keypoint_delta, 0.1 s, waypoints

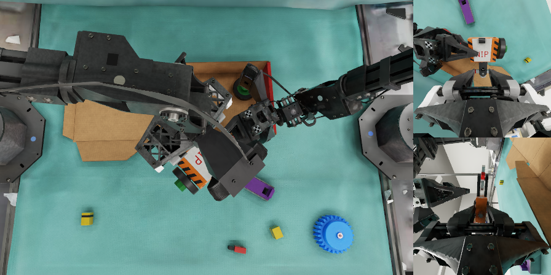R 27 530 95, -89 -1 -46, -1 100 -1, 28. L -22 476 107, 1 100 0, -72 1 -70, 39. Camera 680, 2 98 21, 100 -2 0

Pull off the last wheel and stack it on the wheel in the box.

R500499500500528499500472500 L504508499494500497501501503
